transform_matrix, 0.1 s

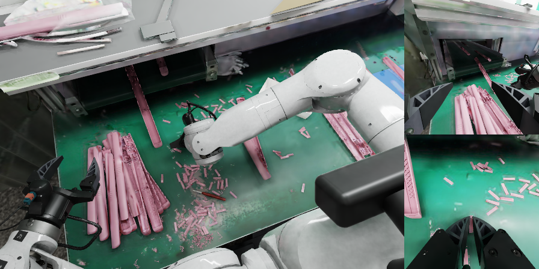R 426 110 11, 51 2 -86, 3 -100 0, 5. L 360 409 215, 88 -39 -29, -40 -92 2, 90. Camera 49 200 796, 43 -15 -89, -33 -94 0
right matrix: 0.859 0.031 0.511 0.426 0.026 -1.000 0.017 0.110 0.511 -0.001 -0.859 0.011; gripper: 0.005
left matrix: 0.274 -0.398 0.875 0.360 -0.102 -0.917 -0.385 0.409 0.956 0.016 -0.292 0.215; gripper: 0.090

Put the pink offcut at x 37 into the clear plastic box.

right matrix: 0.863 0.039 0.503 0.423 0.034 -0.999 0.020 0.109 0.503 0.000 -0.864 0.008; gripper: 0.000
